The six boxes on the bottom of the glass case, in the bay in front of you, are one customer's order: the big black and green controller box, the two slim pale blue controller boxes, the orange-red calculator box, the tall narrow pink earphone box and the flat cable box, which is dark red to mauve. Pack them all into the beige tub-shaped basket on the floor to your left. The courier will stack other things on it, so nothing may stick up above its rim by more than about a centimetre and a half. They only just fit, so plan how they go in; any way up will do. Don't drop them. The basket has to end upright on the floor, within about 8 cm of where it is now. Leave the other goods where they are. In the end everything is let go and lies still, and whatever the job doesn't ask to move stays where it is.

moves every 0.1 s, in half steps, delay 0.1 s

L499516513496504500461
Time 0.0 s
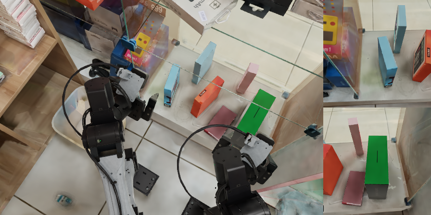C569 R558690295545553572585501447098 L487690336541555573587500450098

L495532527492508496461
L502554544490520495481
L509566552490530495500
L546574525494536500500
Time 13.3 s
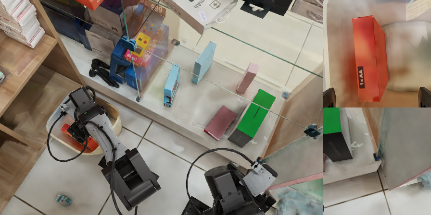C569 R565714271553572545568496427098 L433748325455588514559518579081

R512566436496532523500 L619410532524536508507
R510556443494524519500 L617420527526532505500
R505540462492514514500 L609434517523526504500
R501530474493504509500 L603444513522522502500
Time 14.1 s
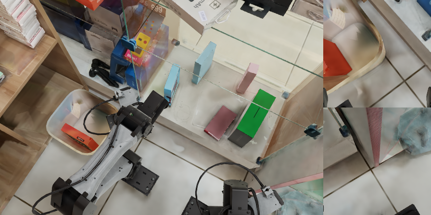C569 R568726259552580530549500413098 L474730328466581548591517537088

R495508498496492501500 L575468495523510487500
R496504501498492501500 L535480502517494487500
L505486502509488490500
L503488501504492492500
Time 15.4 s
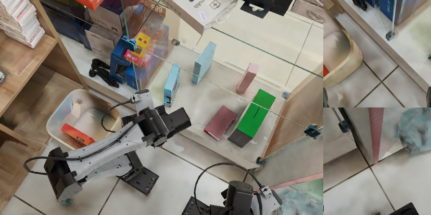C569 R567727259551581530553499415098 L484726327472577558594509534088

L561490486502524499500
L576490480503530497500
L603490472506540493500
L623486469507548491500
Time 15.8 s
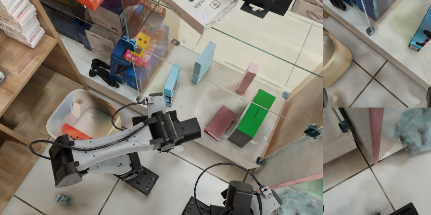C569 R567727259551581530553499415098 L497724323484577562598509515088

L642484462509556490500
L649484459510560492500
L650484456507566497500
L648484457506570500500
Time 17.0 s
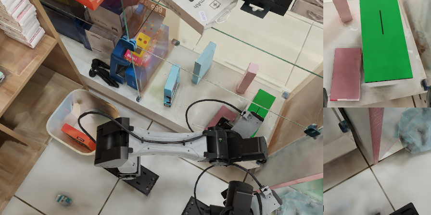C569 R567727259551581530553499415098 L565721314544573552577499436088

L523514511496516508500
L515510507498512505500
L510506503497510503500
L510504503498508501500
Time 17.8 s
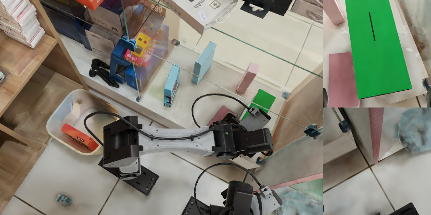C569 R567727259551581530553499415098 L567723315544575549573502431088

L504502500
hold
hold
hold
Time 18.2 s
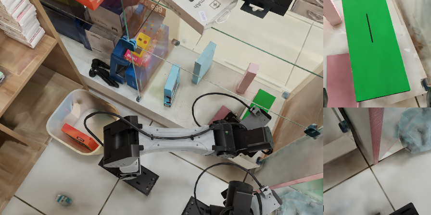C569 R567727259551581530553499415098 L568723315545576547571501430088

hold
hold
L509506512500496500500
L517514523500494500500
L530524540500490500500
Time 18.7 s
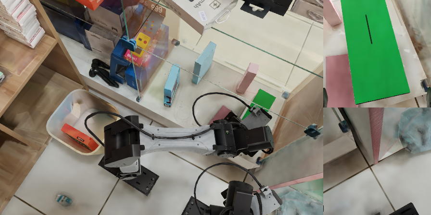C569 R567727259551581530553499415098 L569724317545576548572501431088

L537528546500488500500
L541532553501486502500
L541534553501488502500
L535530549500490500500
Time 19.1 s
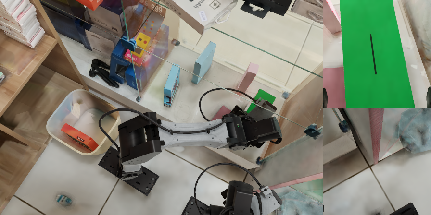C569 R567727259551581530553499415098 L576730326541576551577501437088

L529524543500492500500
L522516530
L517510522
L508506510502500499480
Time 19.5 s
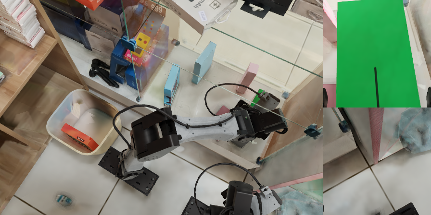C569 R567727259551581530553499415098 L580734332538576552580501440088

L506500504502500499480
L503500501500500500490
hold
hold
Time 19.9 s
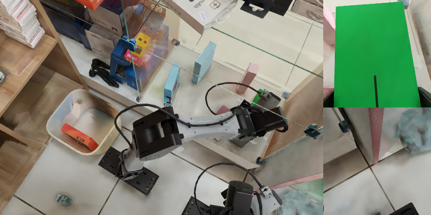C569 R567727259551581530553499415098 L581735332539576552580501440068

hold
L500500500500500500480
L500500500500500500480
L499500498500500500486
L499500498500500500486
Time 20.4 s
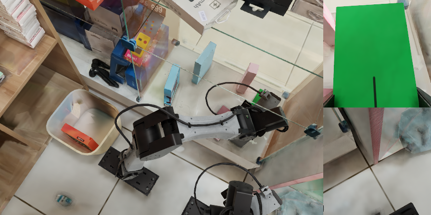C569 R567727259551581530553499415098 L581735333539576552580501440063

L499500498500500500486
L495470498
L493438498501500497490
L473436480502496499490
L457438465505490496490
L423430454509476490490
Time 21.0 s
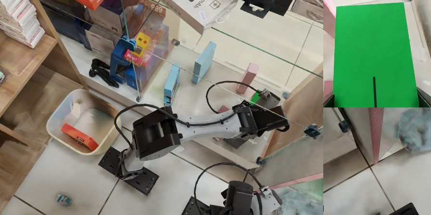C569 R567727259551581530553499415098 L576733331532580551580506440063

L398422444511462485490
L362432458511448485490
L347444474513438482490
L336458491514432482490
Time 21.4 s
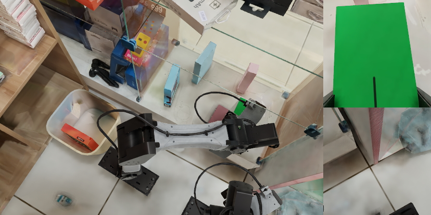C569 R567727259551581530553499415098 L556726320521580556588510454063

L337464497514432480490
L339468503515432477490
L341468504515434477490
L340472511513432478490
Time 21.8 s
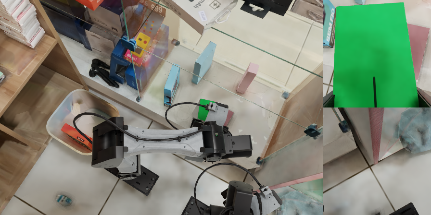C569 R567727259551581530553499415098 L529723318501579562598511484063

L339476516511432479490
L341482526512432481490
L340486535513434482490
L345488541511436485490
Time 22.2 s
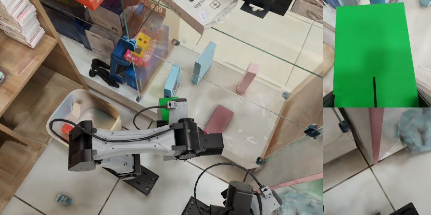C569 R567727259551581530553499415098 L502720321484578560598506519063

L348490544509442490490
L357490545507450497490
L366494542504460505490
L377496538500472511490
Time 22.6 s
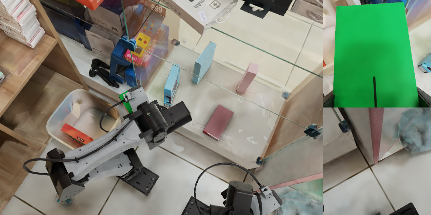C569 R567727259551581530553499415098 L478717329469578554583494556063

L382500532495478515490
L382510527489482515490
L382518527482484513490
L379528524480482510490
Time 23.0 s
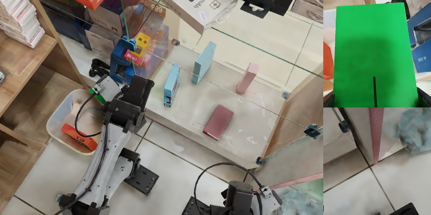C569 R567727259551581530553499415098 L457716337456576547566492575063

L379532526481482505490
L396542518484484502490
L414546511487488500490
L443538507496494501490
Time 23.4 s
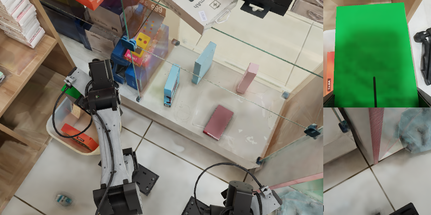C569 R567727259551581530553499415098 L437721342448579534552498585063

L459520509503496503490
L480510503
L493508498
L500508494
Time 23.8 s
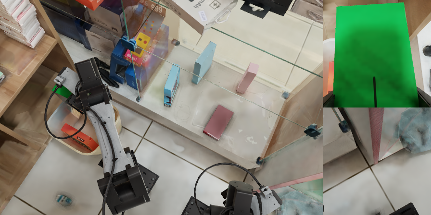C569 R567727259551581530553499415098 L432723344447578534550497586063

L500508494
L500506494
L500506494
L499502496
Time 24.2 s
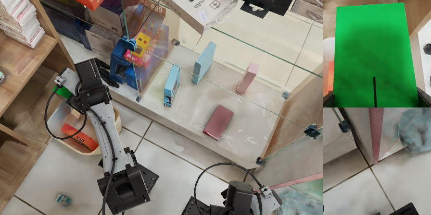C569 R567727259551581530553499415098 L432724343448578533551498586063

L499498496
L499494496
L499494498
L497496499
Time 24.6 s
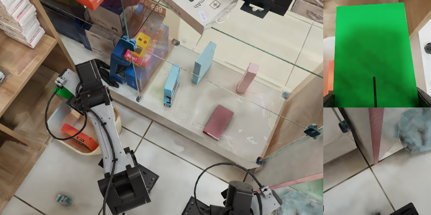C569 R567727259551581530553499415098 L432724343447578534551497586063

hold
hold
L489504487
L480510475500502500490
L470516464499506496490
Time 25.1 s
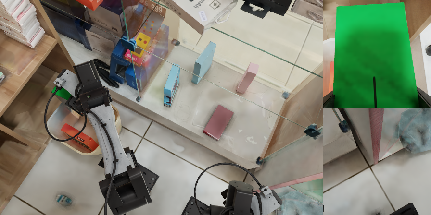C569 R567727259551581530553499415098 L429724341445577533549497587063

L468520465496514495490
L482530481496518495490
L499540496498520494490
L511546507500518494490
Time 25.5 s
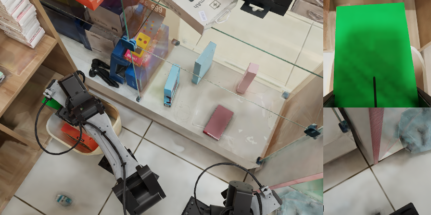C569 R567727259551581530553499415098 L423728335446577533550498587063

L511546507500512494490
L511544507500510496490
L509542507502506495490
L510554505500506494490
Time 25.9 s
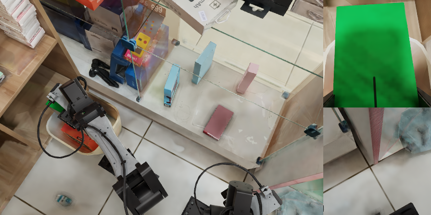C569 R567727259551581530553499415098 L424735335447578534553499585063

L510562505496504491490
L509578501495504491490
L508586499495502493490
L514598497493504494490
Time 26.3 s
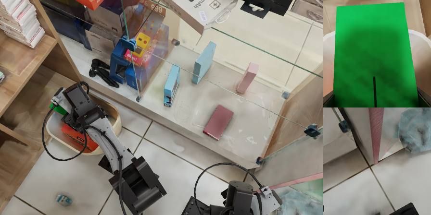C569 R567727259551581530553499415098 L424745335447578534553498585063

L516606498492504495490
L518606496488504496490
L519602493483504500490
L519584493480502503490
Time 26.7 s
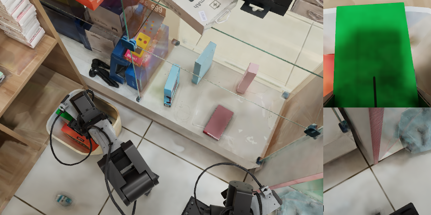C569 R567727259551581530553499415098 L424761335447578533554501584063

L514570492479502506490
L507544495485498506490
L499528498491496505490
L500514500494496502490
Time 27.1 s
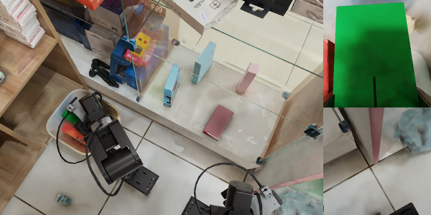C569 R567727259551581530553499415098 L425769336444578528555510583063

L503512497
L505510496
L505510496
L505508496
L505508496
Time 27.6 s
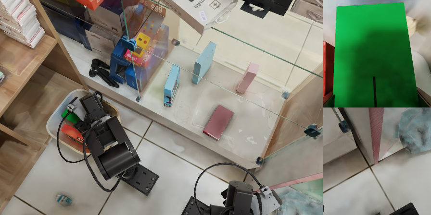C569 R567727259551581530553499415098 L425770336444578527555511583063

L503506497
L501504497
hold
hold
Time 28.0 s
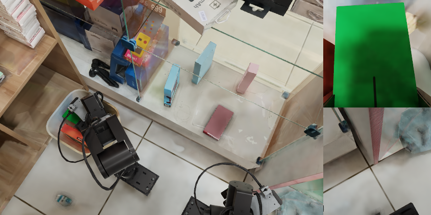C569 R567727259551581530553499415098 L425770336444579526554511583063

hold
L499500498500500500514
L499500498500500500505
hold
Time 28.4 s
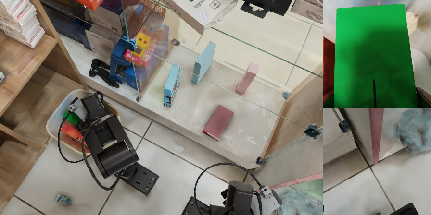C569 R567727259551581530553499415098 L425770335443578525553512584071

L504502505
L505502507
L504502505
L504502505
L498476518506504500500
L490450531512504504500
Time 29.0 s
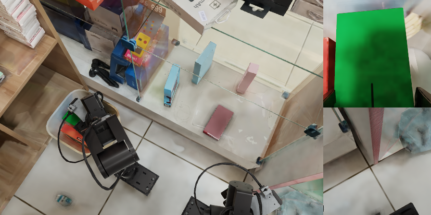C569 R567727259551581530553499415098 L425770335443579524553513584067

L490424530513502506500
L489410523513502506500
L508394514511506507489
L524380512511512507489
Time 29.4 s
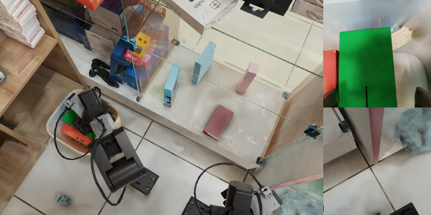C569 R567727259551581530553499415098 L425759336444579526554511583062

L561376520516528509495
L591378526519540510500
L615394523518550508500
L621404521520552507500
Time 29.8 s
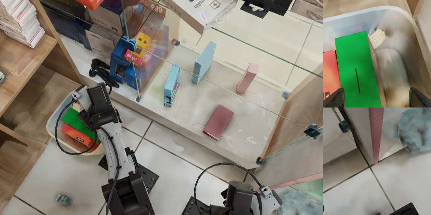C569 R567727259551581530553499415098 L441742338451577542573509568057

L624416517521552505500
L627422514522550502500
L626426512523552500500
L626426510525552497500
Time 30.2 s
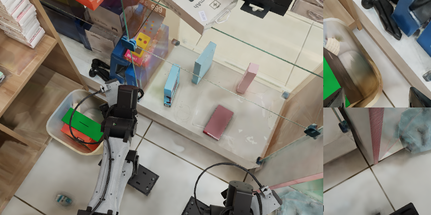C569 R567727259551581530553499415098 L466730341473572564594505534057

L626430510522556496500
L630434511518562496500
L620442513513562495500
L614446515509562496500
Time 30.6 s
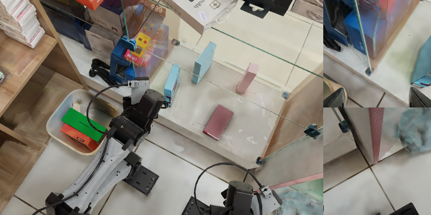C569 R567727259551581530553499415098 L489720343501565576600499499057

L594458518504556500500
L583466522499550503500
L559484521493538505500
L542496521491528505500
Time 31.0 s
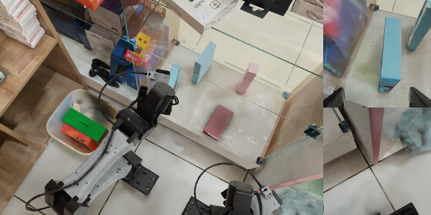C569 R567727259551581530553499415098 L502716346520566572597499474057

L525508516491518505500
L518512513493512505500
L509504507497508503500
L505494507
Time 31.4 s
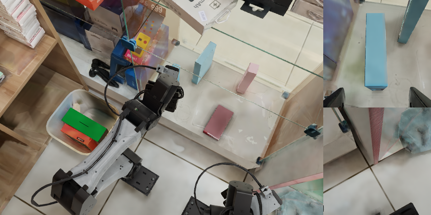C569 R567727259551581530553499415098 L505720348522572566595500468057

L502486506
L500484506
L500484506
L500486506
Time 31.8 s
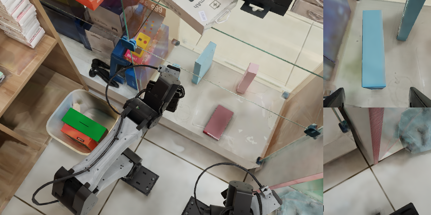C569 R567727259551581530553499415098 L506719348523572566594501467057

L500490504
L501494502
L501496502
L500496500
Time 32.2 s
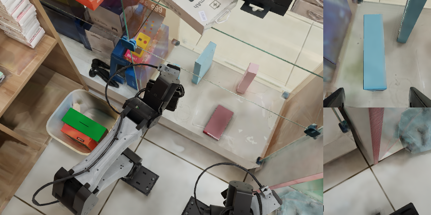C569 R567727259551581530553499415098 L506719349523571566594501467057

hold
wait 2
L498526507498498501500
L499552513495498504500
L502568527491496505500
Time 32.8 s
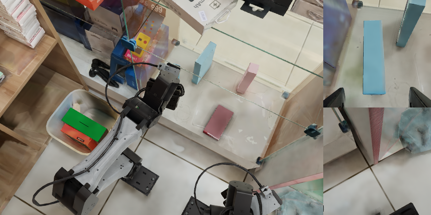C569 R567727259551581530553499415098 L506717351524568569595499468057

L504578535490498508500
L508568540491498505500
L508560533493500505500
L507550523493500505500
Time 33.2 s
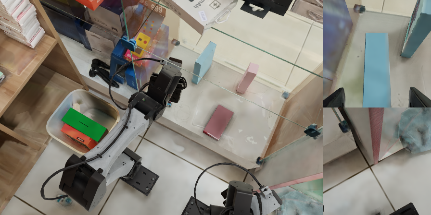C569 R567727259551581530553499415098 L509723360522568570595500470057

L502550512491502505500
L496546501489502506479
L493540494491502505479
L494536489491502505490
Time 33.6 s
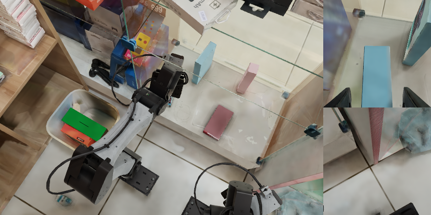C569 R567727259551581530553499415098 L510726363522568570595500470036

L496534489491500505500
L494534489491500505500
L494534489491500505500
L496528489493500503479
